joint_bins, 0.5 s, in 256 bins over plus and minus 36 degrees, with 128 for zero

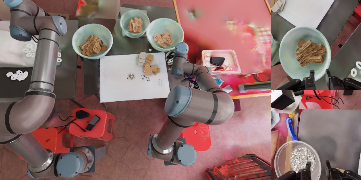R joints 72 -65 109 -139 -104 -24, 583 -415 51, 3 -26 -97, -12 96 -26, 32. L joints 89 -61 63 -104 -104 -38, 751 356 311, 20 -25 -95, -55 77 -32, 25. Camera 108 -6 1108, 29 -6 -95, -8 -100 4

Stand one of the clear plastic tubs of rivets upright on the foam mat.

128 129 128 126 128 127 0 128 128 128 128 128 128 72
